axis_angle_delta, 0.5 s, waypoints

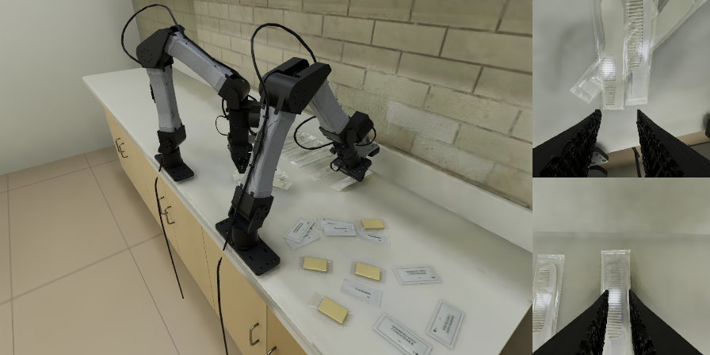R 457 -208 18, 55 0 -83, 1 -100 0, 27. L 151 25 55, -3 -3 -100, -38 -92 4, 50. Camera -274 -681 562, 50 66 -56, 80 -60 0

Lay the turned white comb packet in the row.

right position: 0.3 -0.1 0.1; rotation: 0.09 -0.81 -0.58 0.4; gripper: 2.1
left position: 0.4 0.6 -0.1; rotation: 0.67 -0.74 0.00 2.3; gripper: 5.0
